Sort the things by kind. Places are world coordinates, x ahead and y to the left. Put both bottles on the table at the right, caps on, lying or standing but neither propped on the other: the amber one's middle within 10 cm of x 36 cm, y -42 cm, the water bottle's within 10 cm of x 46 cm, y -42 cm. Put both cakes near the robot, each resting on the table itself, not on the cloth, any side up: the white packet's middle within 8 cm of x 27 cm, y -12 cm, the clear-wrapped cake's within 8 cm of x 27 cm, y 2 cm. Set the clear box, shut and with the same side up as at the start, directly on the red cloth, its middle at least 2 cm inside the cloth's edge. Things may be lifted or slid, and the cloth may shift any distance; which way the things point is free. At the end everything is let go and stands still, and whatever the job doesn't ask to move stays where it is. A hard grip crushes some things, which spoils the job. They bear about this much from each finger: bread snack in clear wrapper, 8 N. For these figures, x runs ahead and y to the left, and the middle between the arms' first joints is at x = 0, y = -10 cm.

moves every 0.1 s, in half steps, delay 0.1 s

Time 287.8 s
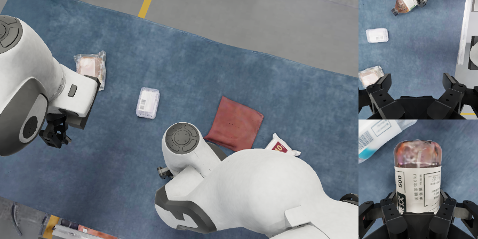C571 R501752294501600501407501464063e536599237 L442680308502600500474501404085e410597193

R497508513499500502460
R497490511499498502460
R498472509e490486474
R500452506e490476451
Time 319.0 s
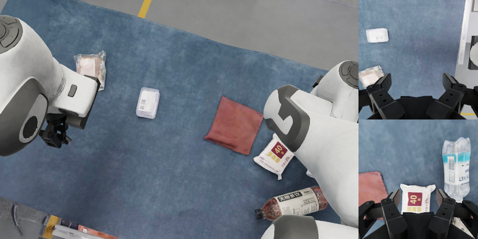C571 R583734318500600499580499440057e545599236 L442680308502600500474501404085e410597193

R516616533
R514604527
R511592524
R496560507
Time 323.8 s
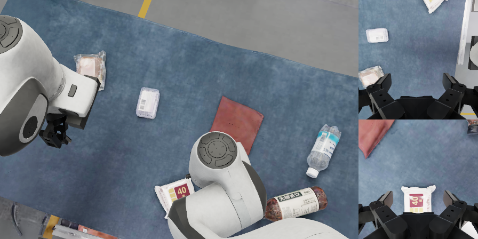C571 R515731282500600500534500406085e548589204 L442680308502600500474501404085e410597193

R503498497
hold
hold
hold
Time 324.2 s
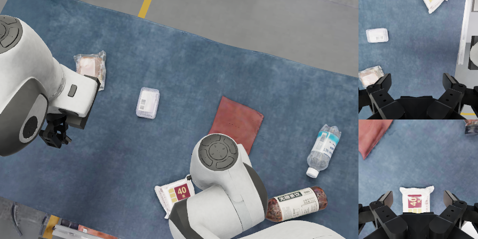C571 R516731281500600500533500406085e548589203 L442680308502600500474501404085e410597193

hold
hold
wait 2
R486504523500488500500 L478500502
R472506547500478500500 L455500504
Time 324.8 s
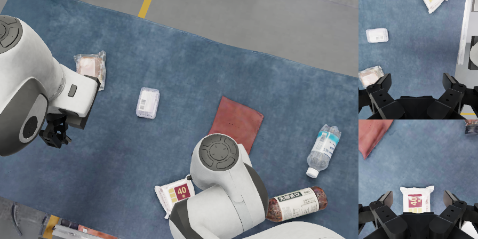C571 R516731281500600500534500406085e548589203 L442680308502600500474501404085e410597193

R456510573500468500500 L431500507
R447514592500462500500 L413500508
R445520605499460498500 L406500506
R448526610499460496500 L407498503501502504500
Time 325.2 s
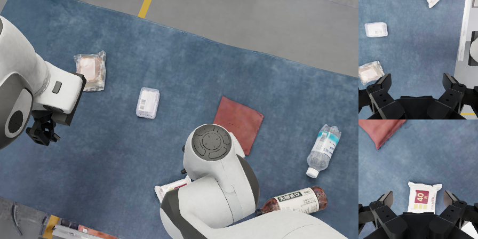C571 R510730287498600501546501411085e544589208 L434681309502600500475500403085e410597193

R449528612499458496500 L409498503
R449528612499458496500 L411496502
R446528611499458496500 L413496502
R443526608499458496500 L413496502
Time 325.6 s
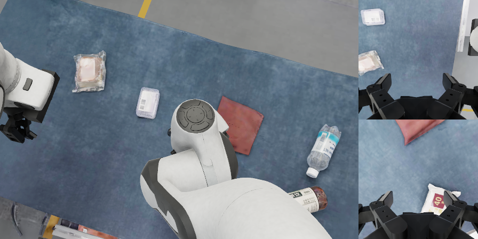C571 R504731301498600501562502422085e532592218 L422681311501600500475500403085e410598193

R440526604497458497500 L438494501
R440526604497458497500 L461492501
R440526604497458497500 L482492501
R443526606497458497500 L490490503
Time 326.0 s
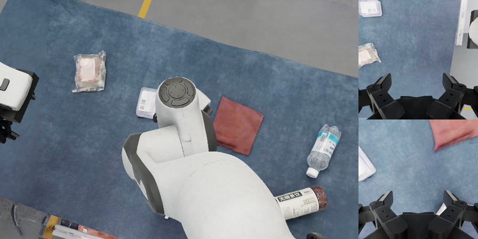C571 R496733313499600502577502436085e522596226 L414681311501600500475500403085e411598192

R443526606496458499500 L492492502
R441526606496458499500 L494492502
R439526607496458501500 L496496499
R436526605496458501500
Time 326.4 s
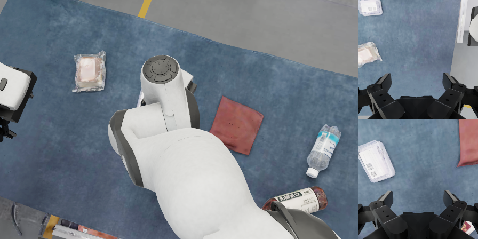C571 R490734326500600501588500452085e516602234 L413680311500600501474501404085e411598192

R450524581496470501500
R450524574496472501500
R453522567496474501500
R454520565497474503500
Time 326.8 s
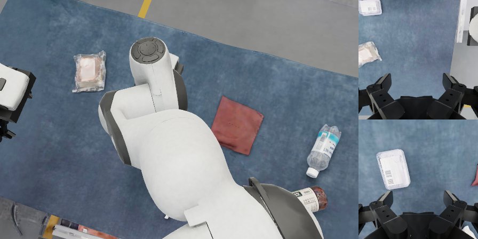C571 R485736335501600501593499464085e512607240 L412680311500600501474501404085e411598192

R461518553497480503500
R464518548497482503500
R466516543497482503500
R467514538497482503500
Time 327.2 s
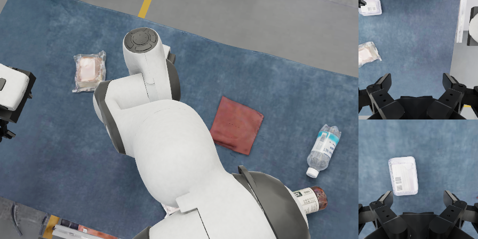C571 R481737342502600501596499474085e509612245 L412680311500600500474501404085e411598192

R469514536497484503500
R470514533497486503500
R471514531497486503500
R471514529497486503500
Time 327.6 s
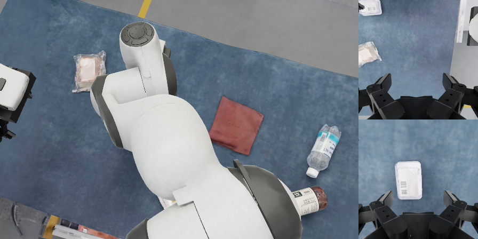C571 R479737346501600501598499479085e508614247 L412680311500600500474501404085e411598192

R471514529497488503500
R474512524497490503500
R478512519497492503500e498522521
R481512514497492503500
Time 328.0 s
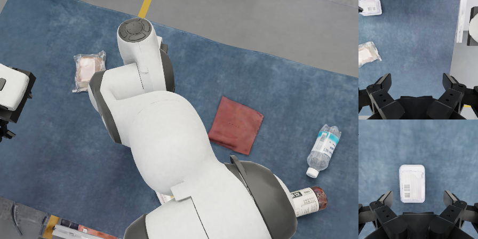C571 R478737348501600501598499482085e508616249 L412680311500600500474501404085e411598192

R484510511497494503500
R486510510498494501500
R486508510498494501500
R486508510498494501500
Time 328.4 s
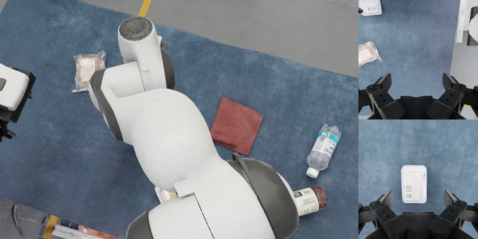C571 R477738349500600500599500483085e509617250 L412680311500600500474501404085e411598192

R490508507
R495506505
hold
hold
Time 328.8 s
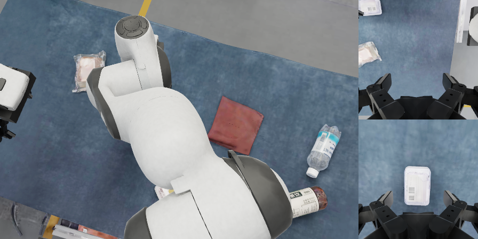C571 R475739350500600500599500485085e508619251 L412680311500600500474501404085e411598192

R499496498
R499496496
R498496494
R498496494
R498496494
R499496496
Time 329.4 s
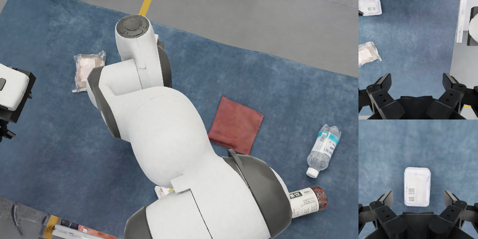C571 R475739350500600499599500485085e508619252 L412680311500600500474501404085e411598192

R501496496
R501496496
R501496496
R501496496
R501498496
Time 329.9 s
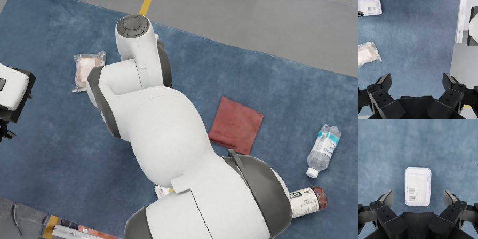C571 R475739350500600499599500485085e508619252 L412680311500600500474501404085e411598192

R501500496
R503500495
R503502495
R503502495
hold
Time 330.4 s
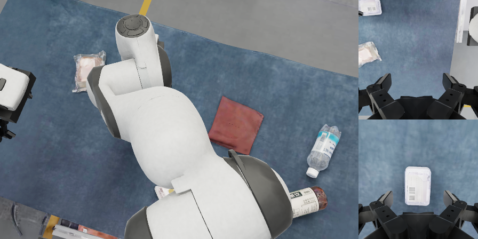C571 R475739350500600499599500485085e508619251 L412680311500600500474500404085e411598192

hold
hold
hold
hold
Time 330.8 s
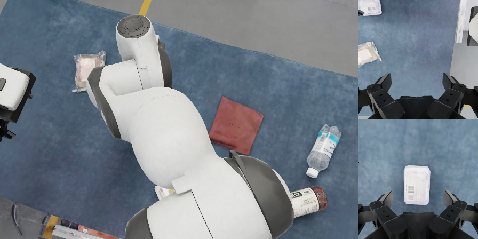C571 R476739349500600499599500485085e508619251 L412680311500600500474500404085e411598192

R496524501502502499500
R492550500502506499500
R492576500502508499500
R491596505502508499500
R492598508504508499500
R493592512504506499500
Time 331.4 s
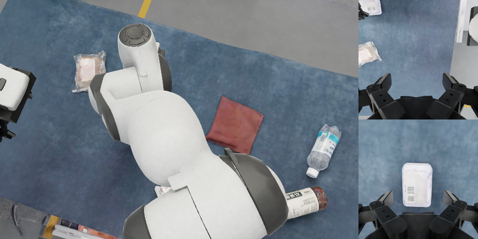C571 R475746347499600498599501484085e507621253 L412680311500600500474500404085e411598192

R494564516504506499500
R495538518504506499500
R493518521504506499460
R492508523504504499460
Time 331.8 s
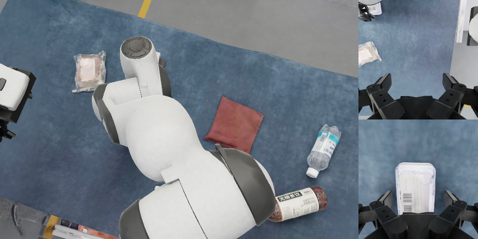C571 R475755346500600498599500483085e505625255 L412680311500600500474500404085e411598192

R492506523504504499460
R493506521504504499460
R495508520502504499460
R498510515502502499460
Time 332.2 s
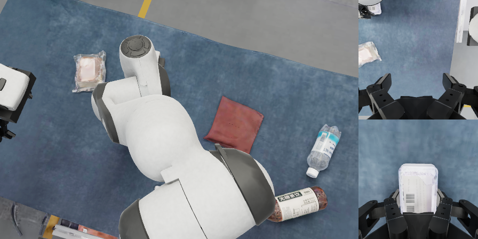C571 R474755348499600499598500482055e505625255 L412680311500600500474500404085e411598192

R499488511502502499460
R502468506499500498460
R503444503
R506424498
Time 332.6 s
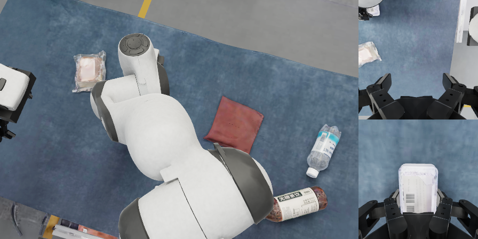C571 R474754349499600500598501481055e504626256 L412680311500600500474500404085e411598192

R509432493
R513446486
R514464482
R515478481496498495490
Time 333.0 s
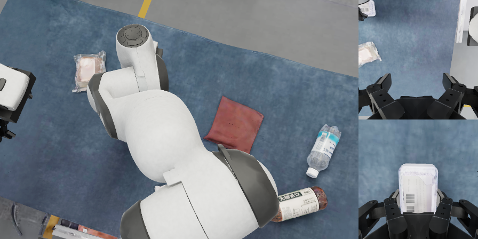C571 R472747352498600501598502480055e505624255 L412680311500600500474500404085e411598192

R515484479496498495490
R515484479496498495490
R514484482
R510484483
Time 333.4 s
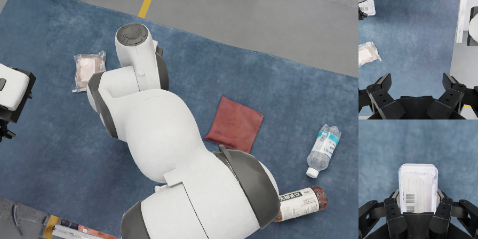C571 R473747351499600500598501481055e506623254 L412680311500600500474500404085e411598192

R506488486
R503494489
R500500494
hold
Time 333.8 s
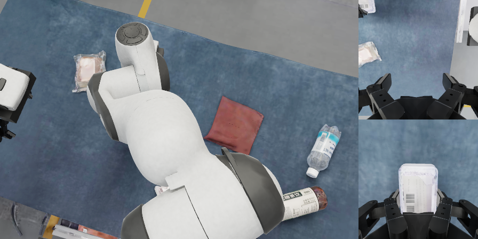C571 R474745349500600500598500481055e506621253 L412680311500600500474500404085e411598192

R501504502
R500504506
R500502506
R498502507
R498502507
R498502507
R498502507
R498502507
R498502507
R498502507
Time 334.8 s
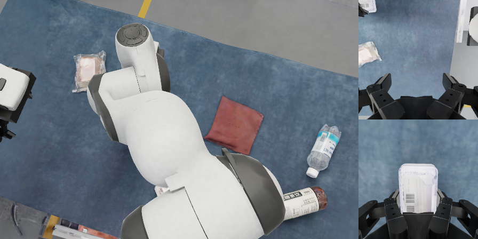C571 R475745349500600499598500481055e506621252 L412680311500600500474500404085e411598192

R497502505
R497502505
R499502504
R520502498
R543502492500502500490
R568504485
R589502475
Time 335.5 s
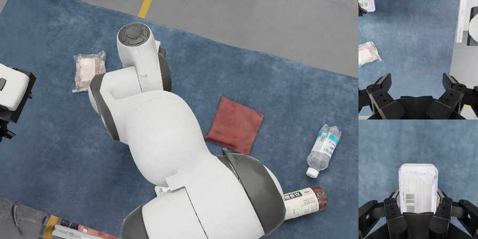C571 R477745350501600500598499480055e507621252 L412680311500600500474500404085e411598192

R598498464499502502490
R600492457
R597486452
R594484449497500505490
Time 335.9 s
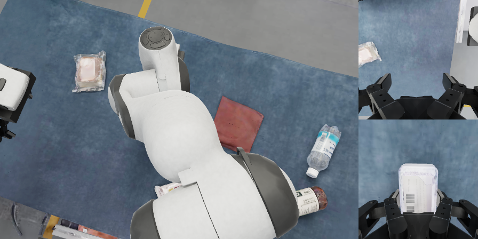C571 R488747349502600500598498478055e510619253 L412680311500600500474500404085e411598192

R591484447
R589484448
R590486450500500506490
R590486450
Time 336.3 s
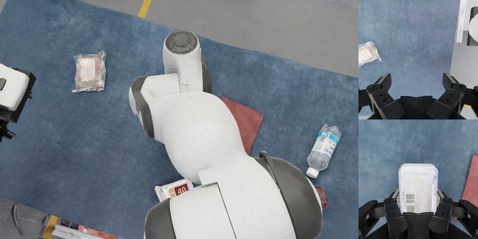C571 R504746345502600500597498477055e515614251 L412680311500600500474500404085e411598192

R590488450500500506490
R587488448500502506490
R586488451500502506490
R584488451500502506490e553464475
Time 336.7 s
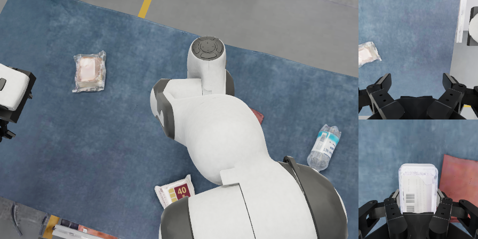C571 R518746342503600500597497475055e520611250 L412680311500600500474500404085e411598192

R584490451500500506490e554468477
R584494451500500506490
R578500453500498506490
R567506456
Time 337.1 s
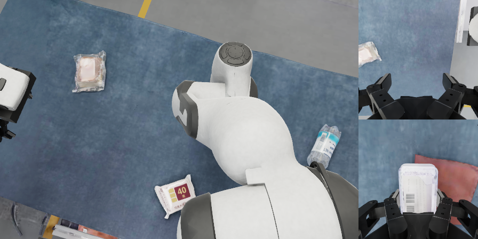C571 R532746338502600500596498473055e526609249 L412680311500600500474500404085e411598192

R549508459499498504490
R530514467500498506490
R517518470500496506490
R509520474500496506490
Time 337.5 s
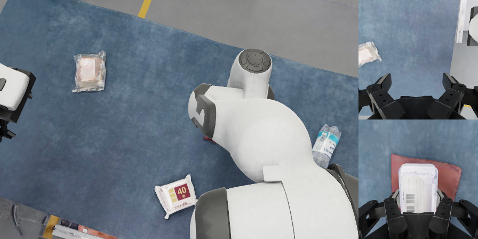C571 R542748335502600500596498472055e530608249 L412680311500600500474500404085e411598192

R506522477500498506490
R503520482500498506490
R500522485502498506490
R496522487
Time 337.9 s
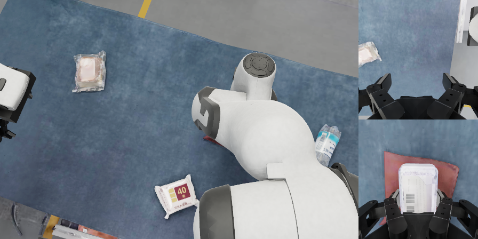C571 R544751334502600499596498473055e530609250 L412680311500600500474500404085e411598192

R494524487
R494526487
R494520487
R496514487
